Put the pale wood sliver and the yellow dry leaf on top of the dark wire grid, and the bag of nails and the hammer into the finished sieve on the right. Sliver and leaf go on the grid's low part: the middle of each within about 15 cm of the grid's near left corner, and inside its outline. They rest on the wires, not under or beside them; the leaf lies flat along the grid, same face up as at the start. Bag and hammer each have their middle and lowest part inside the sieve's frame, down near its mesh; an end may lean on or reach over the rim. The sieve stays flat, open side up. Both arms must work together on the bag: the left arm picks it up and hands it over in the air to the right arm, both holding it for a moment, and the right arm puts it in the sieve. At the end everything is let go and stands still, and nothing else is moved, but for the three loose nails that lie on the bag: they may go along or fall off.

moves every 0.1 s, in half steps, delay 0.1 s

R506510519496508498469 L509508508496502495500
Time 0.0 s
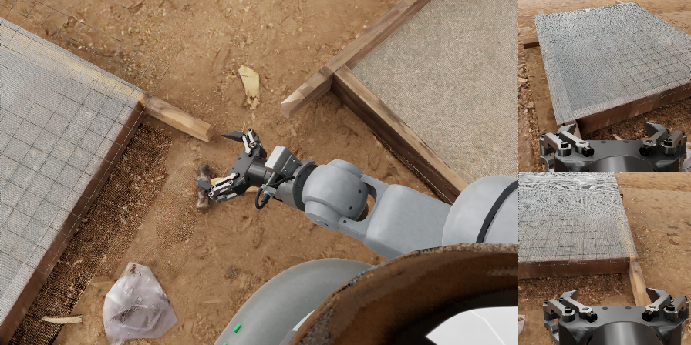C572 R475755345432559543550494587097e606701271 L407756254442558556572506569097e513700148

R512520535490516495469 L516516515491504492500
R519534568485532492478 L527522532487506488500
R525544590481542490494e433538518 L537528540484508485500e432514501
R526552601478548490500e461520599 L547536552477510480500e269474437
R530558609477546486500 L554548554472512477500
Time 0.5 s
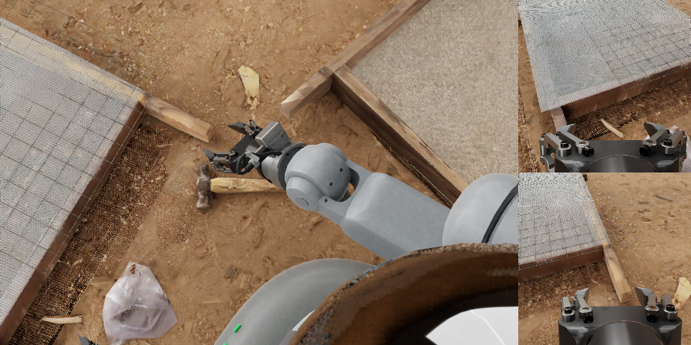C572 R479763360448569551570501571067e595707274 L413762260451570552575504566097e502702150

R533560612479544481500 L567570548461516473500e194444513
R534558613480546483500 L575588538455518470500e234446568
R533564606478546484500e414508584 L565596526457516474500e304462595
R533568606477546486500e403504578 L546594523463512482500e373480604
R532580599481538487500 L533588527478508490500
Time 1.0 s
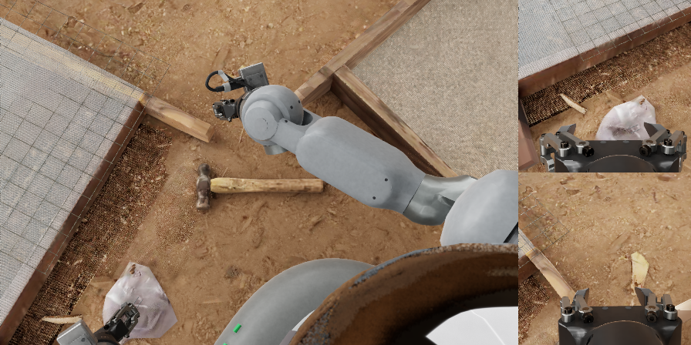C572 R487777388480584550594502534067e579709300 L428776274473589536582501557097e450695157

R532592589484532490500 L529586528488506492500
R528602563488520492500 L524578516492504494500e486508551
R523602549490512495500e461474565 L511566509e478498542
R519580528493506495500e482474555 L504546505
R527554525499502493500 L507536502
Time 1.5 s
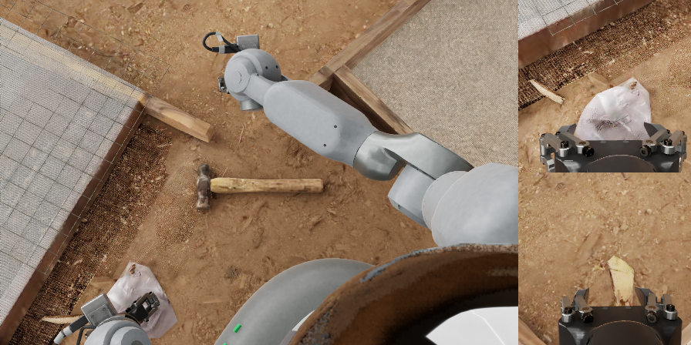C572 R491799407494590543599500514067e561707314 L434795280479593530584501554097e443696171

R513528510 L501518502e486494515
R506512500 L500506500e484492512
hold
L497502497
hold
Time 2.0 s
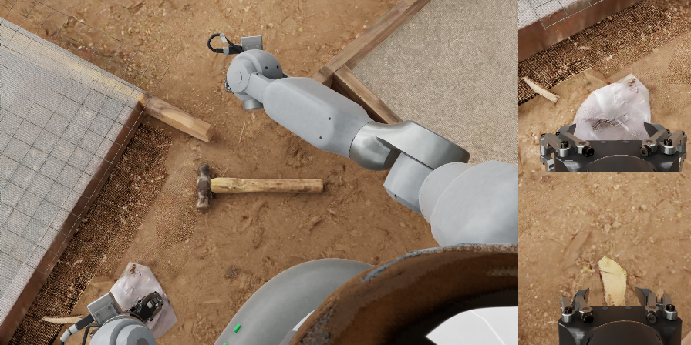C572 R493804409496590543599498513067e560705318 L435798280480593530584501554097e441695174

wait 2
R500502503500498500500 L497504503
R501506504 L497508508
R504506505 L498506510e476486524
R502506506500496500500e510488521 L500506513e468482527
R501506507e511486525 L494506511
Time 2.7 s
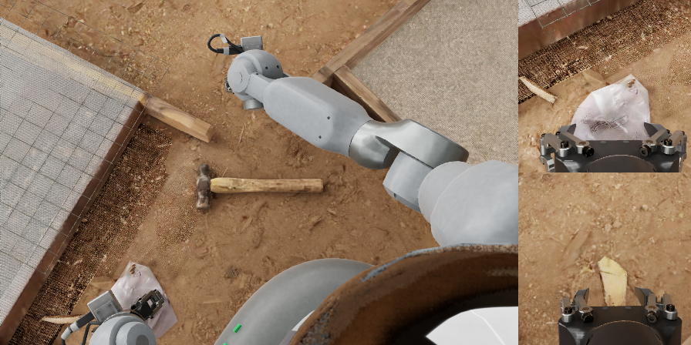C572 R493805409495590542599499514067e560705319 L435799282480593530584501554097e439694176

R509504511 L495508504
R505506506 L502508509
R502508506500496500500 L502510514e478486527
R502506506 L499508511e472482529
R505508506e506488519 L497508508
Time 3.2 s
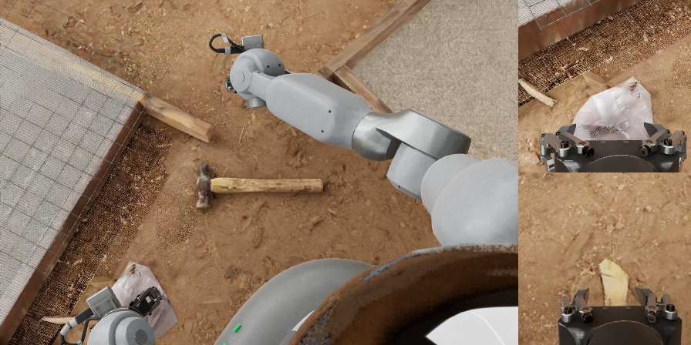C572 R493806411494590543599499517067e561703322 L433801283479593529584501555097e435692181

R502508506500498500500e503486521 L502512509
R507506508 L504510507
R507508505500496497500 L501510507e489492520
R501510504 L501512507e486488523
R501508504 L501510507
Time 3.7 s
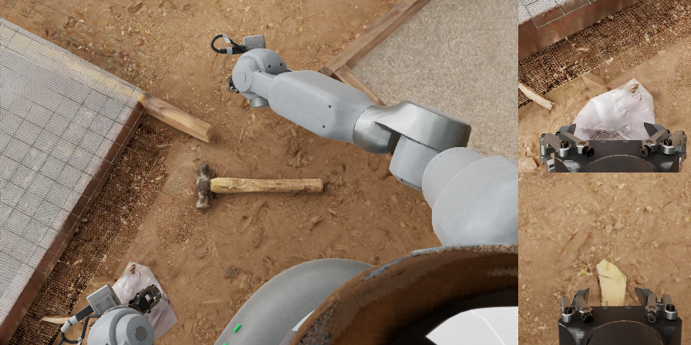C572 R494808412494590543598498519067e561701325 L433804284479593529584502555097e433691184

R502508499e502492511 L504508505
R500508497e503492513 L503508503
R504506502 L503506503
R504506502 L505506503e490492513
R501506502 L505506503e489490515
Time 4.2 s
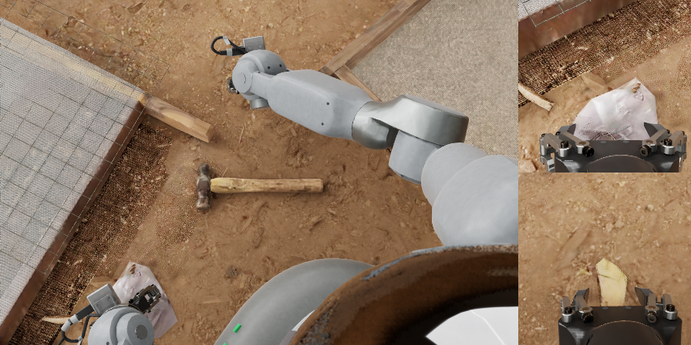C572 R494810413494590543598497519067e560699327 L433806284479593529584502555097e432690186

R498506501 L504504505
R499506498 L504504505
R497506497 L504504505
R496506495e501494510 L504506505
R496506495e501492510 L503506503
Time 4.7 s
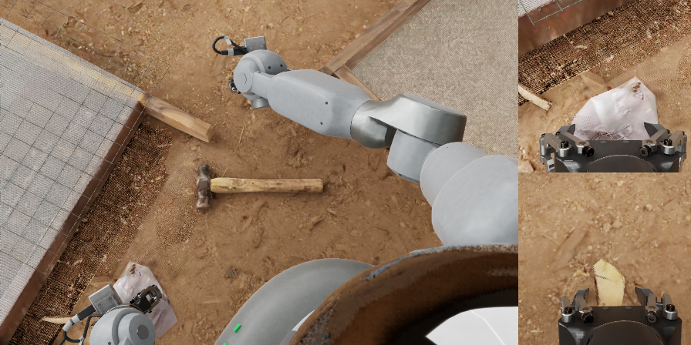C572 R494811413494590543598498519067e559699328 L433807285479593529584502554097e431689188

R500500500500500500500 L500500500
R500500500 L500500500
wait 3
R500500500
R500498500
R500498500500498500494 L501500502500500500494
R499498498500498500494 L501500502500500500494
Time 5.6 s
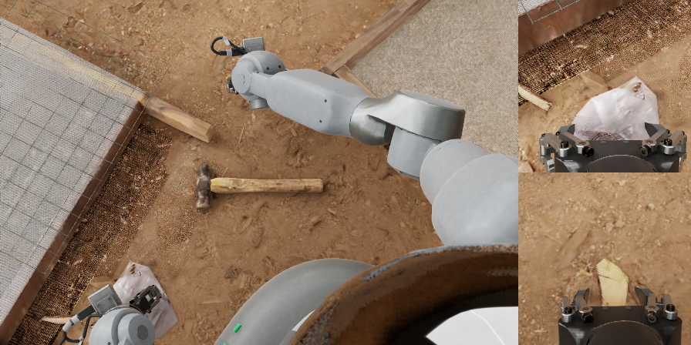C572 R493811413494590543598498519066e559698329 L432807285479593529584502554096e431689188

R500498500500500500487 L500500500500500500487
R500500500500500500487 L500500500500500500487
R500500500500500500487 L500500500500500500487
R500500500500500500487 L502502499500500500487
R500500500500500500487 L502502499500498500487
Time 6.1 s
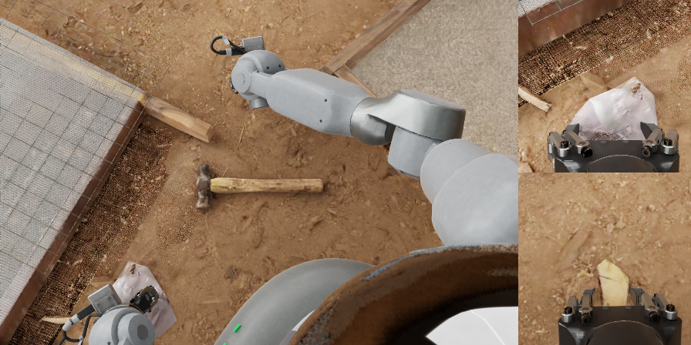C572 R493811413493590543598498519047e559698329 L432807285479593530584501554083e431689188

R500500500500500500487 L500502497500498500487
R500500500500500500487 L500502497497500500487
R500500500500500500494 L502502499499500498494
R500500500500500500494 L500502497500500500494
R497478497500494500494 L500494497500498500494
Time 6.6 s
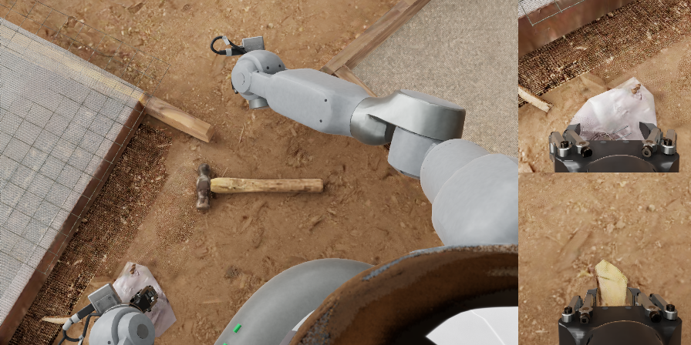C572 R493811413493590543598498519041e560698329 L432807285479593529584502554081e431689188

R495458494500490500504 L500488497500496500504
R488420495503486500500 L502476499500492500500
R482392494504480502500 L500466506500490500500
R464376486504474505500e573456535 L501454510503488500500e490488495
R459372480503472503500e562446544 L498448507503486500500e488488492
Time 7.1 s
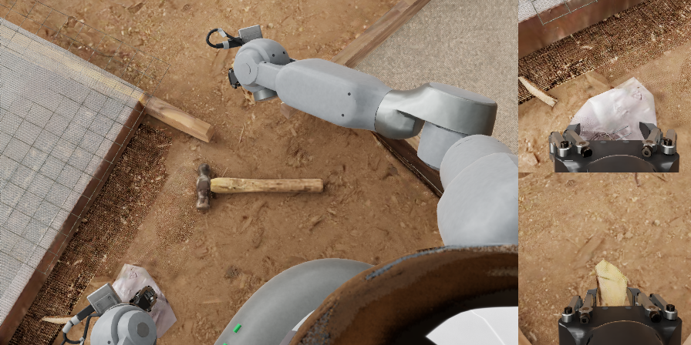C572 R490794409488590541595498531041e570695331 L433803284477594527580502560081e431689186

R438400456504468502500 L493440504503486500500
R415428438504468502500 L494434502503484500500
R400464417501468502500 L486432499503480500500
R393484415501472502500e462494517 L485432497503480500500
R393496407500474503500e452494518 L475436490503480500500
